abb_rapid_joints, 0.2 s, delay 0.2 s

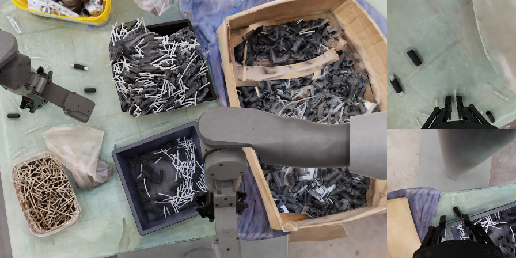R joints 62 19 -103 -101 -12 -14 77, 156 -21 88, -38 -4 -92, -13 99 1, 27. L joints -46 57 79 -83 18 7 -62, 379 339 9, 1 -1 -100, -93 37 -1, 9. Camera 163 29 1059, 15 1 -99, 4 -100 0
T_ROB_R: MoveAbsJ [62.5,19.2,-102.8,-101.0,-12.2,-13.7,77.1], vmax, fine, tool0;
T_ROB_R: g_MoveTo 27.5;
T_ROB_L: MoveAbsJ [-46.1,57.3,78.5,-82.8,17.6,6.8,-61.8], vmax, fine, tool0;
T_ROB_L: g_MoveTo 9.0;

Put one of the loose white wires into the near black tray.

T_ROB_R: MoveAbsJ [65.8,9.7,-112.1,-95.8,-16.0,-21.7,72.2], vmax, fine, tool0;
T_ROB_R: g_MoveTo 27.9;
T_ROB_L: MoveAbsJ [-48.5,57.3,82.5,-82.3,15.8,7.1,-60.4], vmax, fine, tool0;
T_ROB_L: g_MoveTo 10.0;
